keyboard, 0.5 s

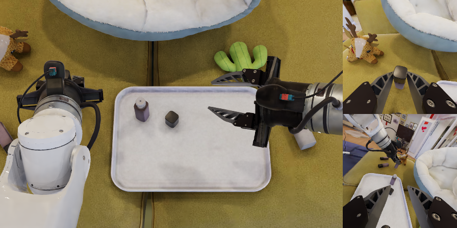R 83 741 391, -86 40 32, 17 -36 92, 43. L -206 822 469, -11 63 77, 99 5 11, 26. Camera 895, 0 90 44, 100 0 0

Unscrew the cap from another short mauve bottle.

L> d21 r66 s6 i4 e19 j1 x14
